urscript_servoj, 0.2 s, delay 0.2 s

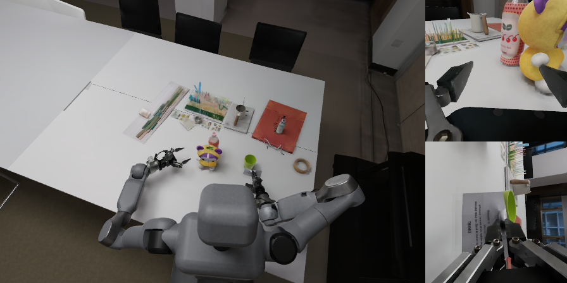R joints -138 -37 49 135 41 -41 69, 439 -178 97, 91 18 -36, 37 0 93, 8. L joints 55 -42 -18 -84 -43 -5 52, 534 224 87, 57 -81 -14, -82 -57 0, 87. Camera -130 38 1289, 54 2 -84, 8 -100 2
servoj([-2.4011, -0.6441, 0.8524, 2.3551, 0.7183, -0.7219, 1.1964]) # right
rq_move(230) # right
servoj([0.9525, -0.7265, -0.3127, -1.4686, -0.7488, -0.0902, 0.9092]) # left
rq_move(2) # left

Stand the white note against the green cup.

servoj([-2.4928, -0.7942, 0.8598, 2.3196, 0.8637, -0.7250, 1.4146]) # right
rq_move(255) # right
